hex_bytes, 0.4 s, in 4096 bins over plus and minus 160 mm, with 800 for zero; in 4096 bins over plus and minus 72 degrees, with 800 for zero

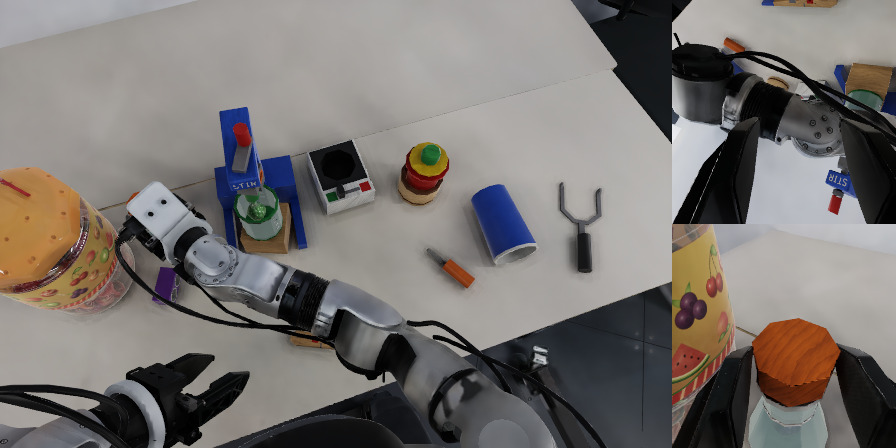R -263 564 268, -75 26 61, 64 1 77, 42. L -113 472 45, 49 74 46, -87 36 35, 43. Camera 680, 0 92 40, 100 0 0

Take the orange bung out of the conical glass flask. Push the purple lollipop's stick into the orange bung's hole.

804801806801806806A91800800800800800800797
